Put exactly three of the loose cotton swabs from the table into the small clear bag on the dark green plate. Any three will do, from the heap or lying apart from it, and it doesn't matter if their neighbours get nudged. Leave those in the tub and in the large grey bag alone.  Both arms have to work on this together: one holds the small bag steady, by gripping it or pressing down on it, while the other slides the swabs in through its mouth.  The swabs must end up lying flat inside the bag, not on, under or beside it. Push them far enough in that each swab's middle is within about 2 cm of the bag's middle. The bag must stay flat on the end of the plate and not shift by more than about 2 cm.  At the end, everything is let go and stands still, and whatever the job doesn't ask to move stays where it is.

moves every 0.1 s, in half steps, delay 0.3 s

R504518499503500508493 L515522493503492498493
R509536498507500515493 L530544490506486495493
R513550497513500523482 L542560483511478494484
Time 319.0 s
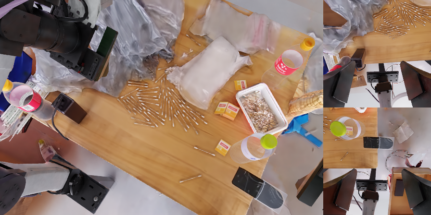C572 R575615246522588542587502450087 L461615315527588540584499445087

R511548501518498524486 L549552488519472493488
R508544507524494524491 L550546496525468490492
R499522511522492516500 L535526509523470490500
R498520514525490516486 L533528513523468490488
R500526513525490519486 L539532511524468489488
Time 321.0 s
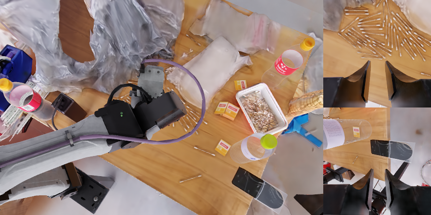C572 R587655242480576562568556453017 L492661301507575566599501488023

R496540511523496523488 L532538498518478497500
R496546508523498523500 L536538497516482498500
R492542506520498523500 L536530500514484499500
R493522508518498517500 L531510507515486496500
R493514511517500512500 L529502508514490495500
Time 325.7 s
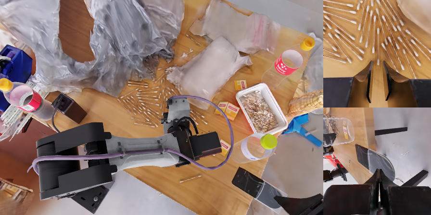C572 R587686241462557573550579465000 L510687297493566575600501509017

R510510500498498491500 L496504498
R510510500498498491500 L496504498
R507510499497498492500 L498504497
R510510500497498492500 L498504497498500501495
R509510498497498492500 L498504497498500501495
R509510498497498492500 L496504498498500501494
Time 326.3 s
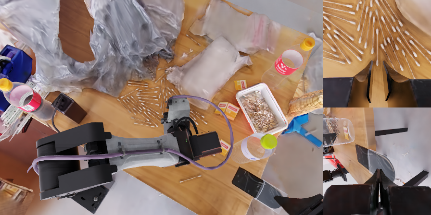C572 R587686241462556573550579465000 L510687298493565575600500509017

R509508498497498492500 L495504496497500502495
R509510498497498492500 L495504496497500502495
R509510498497498492500 L495504496497500502495
R509510498497498492500 L495504496497500502495
R509508498497500492500 L494504495
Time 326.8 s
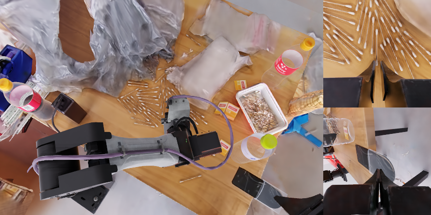C572 R587686241462556573550579465000 L510687298494565576600499509008

R510508497497500492500 L494504495
R510510497497498492500 L494504495
R509508498497498492500 L494504495
R509508498498498491500 L494482495499500496507
R509510498498498491500 L495460494500500490500
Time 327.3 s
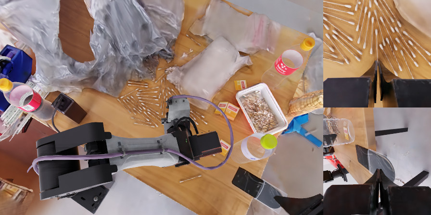C572 R587686241462556573549579465000 L511687298494565576600499509003

R509510498497498492500 L497436492502502483500
R509508498498498491500 L504412495505502474500
R509508498498498491500 L524402492508514471500
R509510498497498492500 L536404485508528474500
R509510498497498492500 L543430477506542485500
R509510498497498492500 L552448470504550492500
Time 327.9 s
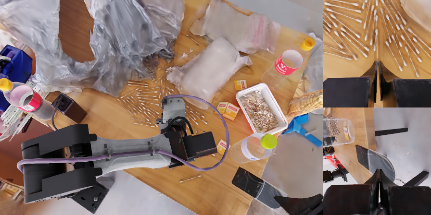C572 R587686241462556573549579465000 L507683296497568574600496508003

R509508498498498491500 L564456465504556492500
R509510498498498491500 L569454465504558492500
R509510498498498491500 L570452466505558491500
R509510498497498492500 L574448465507558489500
R509510498497498492500 L573448464509558488500
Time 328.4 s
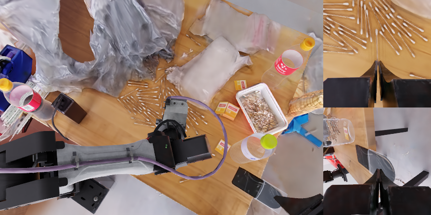C572 R587686241462556573549580465000 L508679290511571569599499485003

R509510498497498492500 L572448462509560488500
R509510498497498492500 L572446462507560487500
R509510498497498492500 L573444461509560485500
R509510498497498492500 L575444460509558485500
R509510498497498492500 L574444458511560484500
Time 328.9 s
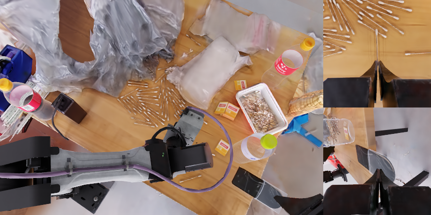C572 R587686241462556574549580465000 L513680282527576559588507452003

R509510498497498492500 L575444460511558484500
R509510498497498492500 L577442458512560483500
R509508498497498492500 L577442458511560481500
R509508498497498492500 L579442459511560481500
R509510498497498492500 L583442461511558481500
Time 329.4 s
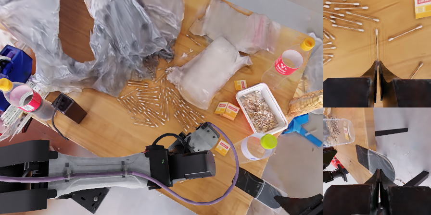C572 R587686241462556574549580465000 L517681275539579547566512426003

R510510497497498492500 L586442461511560479500
R510510497497498492500 L592440462510560477500
R509510498497498492500 L597440463510560477500
R509510498497498492500 L603440463509560475500
R509510498497498492500 L604440465509562475500
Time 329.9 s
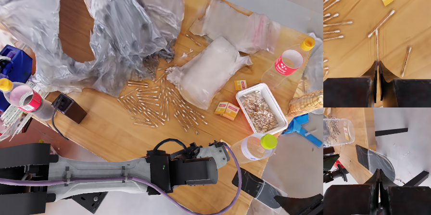C572 R587686241462556574549580465000 L520681268547582532536515408003

R509510498497498492500 L603440466509562475500
R509510498497498492500 L601440467509560473500
R509508498497498492500 L590440473508546471500
R510510497497498492500 L584440478508540471500
R510510497497498492500 L584438481506536472500
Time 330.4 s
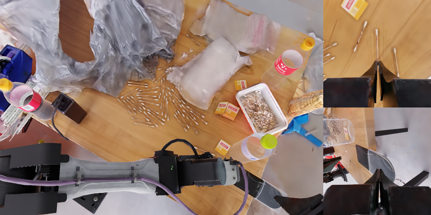C572 R587686241462556574549580465000 L527681262552584515503516401003

R509508498497498492500 L587438481506534472500
R509508498497498492500 L582440482506532472500
R509508498497498492500 L573444484506530475500
R509510498497498492500 L571446483506530475500
R509510498497498492500 L569446485506526475500
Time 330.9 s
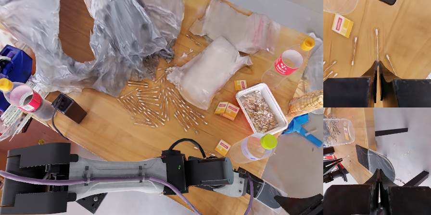C572 R587686241462556574549580465000 L532681259555584504482517403003

R509508498497498492500 L561448488504520476500
R510510497497498492500 L555448490504514476500
R510510497497498492500 L554446494503510478500
R509510498497498492500 L552446495503508478500
R509510498497498492500 L552446495503506478500
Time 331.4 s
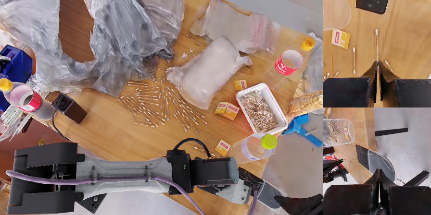C572 R587686241462556574549580465000 L535681257555583498469518406003

R509508498497498492500 L551448494503506478500
R510510497497498492500 L545456496501504479500
R509510498497498492500 L533468497502502483500
R509508498497498492500 L523478497502502486500
R509510498497498492500 L518482497501500489500
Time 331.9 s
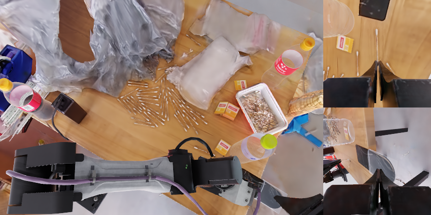C572 R587686241462556574549580465000 L538678257558581496467519407003

R510510497497498492500 L512484499501500492500
R509508498497498492500 L507488499
R509508498497498492500 L501490502
R509508498497498492500 L501492502
R510510497497498492500 L498492501
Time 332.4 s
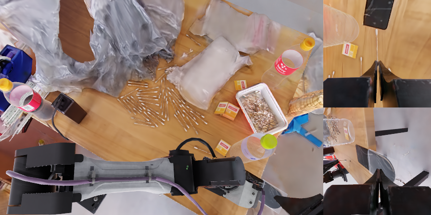C572 R587686241462556574549580465000 L542675256562578496467521408003

R510510497497498492500 L498492501
R509510498497498492500 L498494501
R509510498497498492500 L498494501
R509510498497498492500
R509510498497498492500
R509510498497498492500
R509508498497498492500
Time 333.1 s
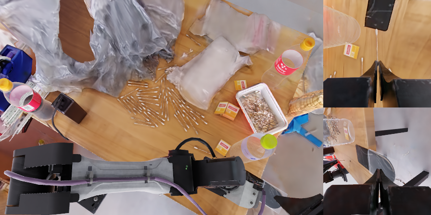C572 R587686241462556574549580465000 L542674256564577496468522408003

R509510498497498492500
R509510498497498492500 L505506494501500504500
R510510497497498492500 L513510487501502507500
R510510497497498492500 L519512483502502509500
R510510497497498492500 L518528484504502515500
R509510498497498492500 L507550487504500522500
R509510498497498492500 L499562488504500528500
R509510498497498492500 L495558494502498526500
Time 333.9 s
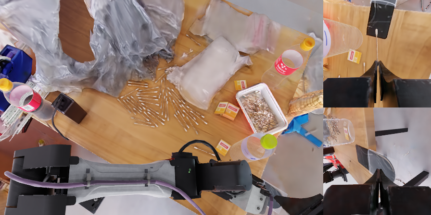C572 R587686241462556574549580465000 L547670254567574495467524409003

R509510498497498492500 L496552495503498523500
R509510498497498492500 L492548499503496520500
R509510498497498492500 L487548503502496519500
R509510498497498492500 L485546504502496519500
R510510497497498492500 L486546505501496517500
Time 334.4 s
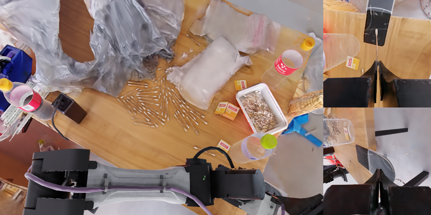C572 R587686241462556574549580465000 L551672251564577495464524410003

R510510497497498492500 L486546505501496517500
R509508498497498492500 L485546504501496517500
R509510498497498492500 L487546503501496517500
R509510498497498492500 L487546503501496517500
R510510497497498492500 L487540503499498516500
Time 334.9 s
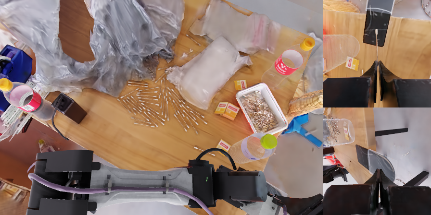C572 R587686241462556574549580465000 L551672251563578496464524410003

R509510498497498492500 L488524501500498510500
R509510498497498492500 L497508500
R509510498497498492500
R509508498497498492500 L515506496
R510510497497498492500 L522514493
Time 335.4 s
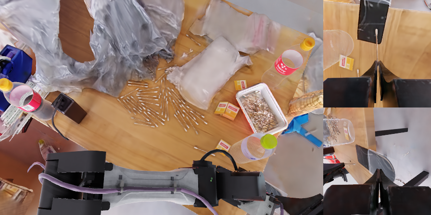C572 R587686241462556574549580465000 L549678251557582497464522409003

R509510498497498492500 L527522489
R509510498497498492500 L529522488501500502500
R509510498497498492500 L531520488
R510508497497498492500 L533516490
R510510497497498492500 L528518491501500502500
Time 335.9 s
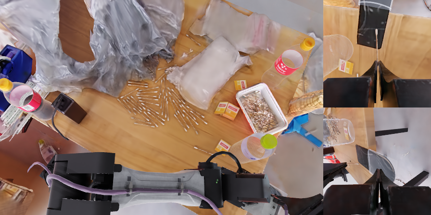C572 R587686241462556574549580465000 L552680250556583497464522409003

R509510498497498492500 L528520491
R509510498497498492500 L528522491
R509510498497498492500 L525526490
R509510498497498492500 L524524489
R509510498497498492500 L524522489
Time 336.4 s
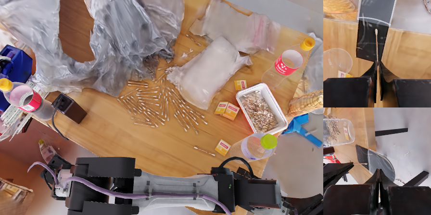C572 R587686241462556574549580465000 L559683248556583498464522410003

R509510498497498492500 L524520489
R509510498497498492500 L524518489
R509510498497498492500 L526514488
R509510498497498492500 L525512486
R509508495497498492500 L525508486
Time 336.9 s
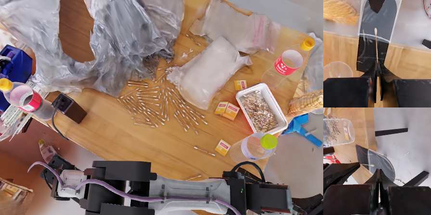C572 R587686241462556574549580465000 L566685246557582498464523410003

R509508495497498492500 L522506486
R508508497497498492500 L519504488
R508508497497498492500 L511504491
R508510497497498492500 L512504493
R508510497497498492500 L517502492
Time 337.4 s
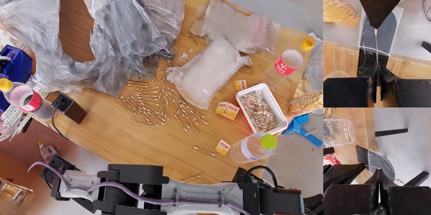C572 R587686241462556574550580465000 L571686244555583498464522410003

R508510497497498492500 L520502490
R506508495497498492500 L523500490
R506508495497498492500 L514500492
R506510495495496494500 L511500494
R505510496495496494500 L506500495
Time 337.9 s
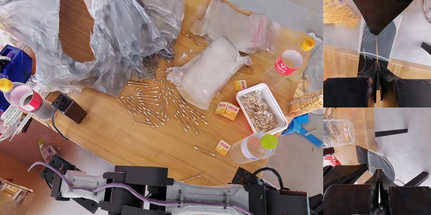C572 R587686241462556574550580465000 L574687243554584498463522409003

R506510495495496494500 L506500495
R506510495495498494500 L506500495
R506510495495498494500 L506500495
R506510495495498494500 L506500495
R506510495497498492500 L505500496
R506510495495498494500 L505500496
R506510495495496494500 L504500499
R506510495497496492500 L504500499
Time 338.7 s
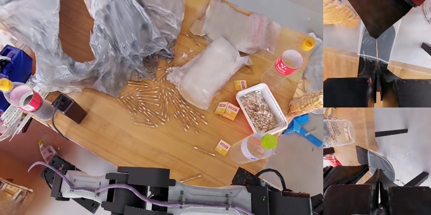C572 R587686241462556574550580465000 L575687242554584498463522410003

R506510495497498492500 L504500499
R506510495495498494500 L504500499
R506510495495496494500 L504500499
R506510495495496494500 L504500499
R506510495495498494500 L504500499
R506510495495498494500
R506510495495498494500
R506510495495498494500 L503500500500500500514
R506510495495498494500 L503500500500500500507
R506510495497498492500
R506510495495498494500 L496506498
R506510495495496494500 L493506498
R506510495495496494500 L493506498
R506510495495498494500 L493506498
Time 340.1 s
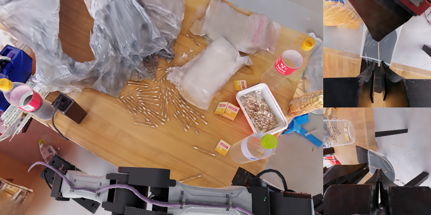C572 R587686241462556574550580465000 L576686243556583499464523410010

R506510495497498492500 L493496498498500501500
R506510495497498492500 L493486498
R506510495495498494500 L493478498499500498500
R506510495495496494500 L494468499499500496500
R506510495495496494500 L494458499498500494500
R506510495497496492500 L492448499498500491500
R506510495495498494500 L475430504497500490500
R506510495495498494500 L459412506496500485500
R506510495497496492500 L437410513496498485500
R506510495495496494500 L430410521497496482500
R506510495495496494500 L427422526498496484500
R506510495495498494500 L424436533493496485507
R506510495497498492500 L426448545491496485507
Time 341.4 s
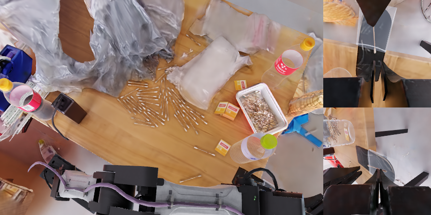C572 R587686241462556574550580465000 L568682242556583497463522410010

R506510495495498494500 L425452553491498485505
R506510495497496492500 L453452541492498483500
R506510495495496494500 L462454542490502480500
R506510495495496494500 L460460549484506479500
R506510495497496492500 L440468567481508482500
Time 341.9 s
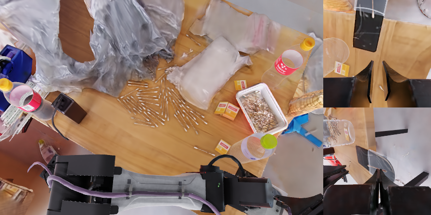C572 R587686241462556574550580465000 L551678248557582494465518408016

R506510495497498492500 L459464552487506483500
R506510495497498492500 L463464544487510480500
R506510495495496494500 L459470542484512479500
R506510495495496494500 L443478554481512479500
R506510495497496492500 L457474549485508481500
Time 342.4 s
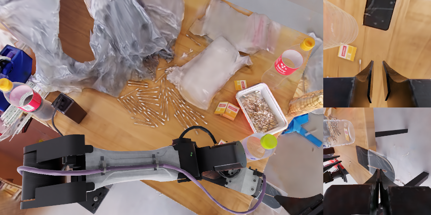C572 R587686241462556574550580465000 L542678259561578486467509406016

R506510495497498492500 L462480539490510480500
R506510495495498494500 L466486529494512482500
R506510495495496494500 L460492531493512485500
R506510495495496494500 L461490535496508485500
R506510495495496494500 L473486524499508486500
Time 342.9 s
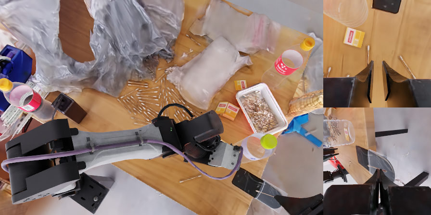C572 R587686241462556574550580465000 L534679268565572476465500406016

R506510495497498492500 L475490514500508487500
R506508495497498492500 L479490512501508489500
R506510495495498494500 L479492512501506492500
R506510495495496494500 L479494512502504493500
R506510495495496494500 L476498508502504493500
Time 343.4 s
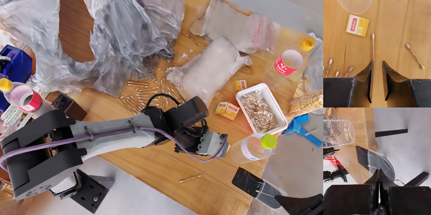C572 R587686241463556574550580465000 L530682274567569471463497407016

R506510495495496494500 L476502508
R506510495497498492500 L475504510
R506510495497498492500 L479500509
R506510495495498494500 L482498503
R506510495495496494500 L483498501
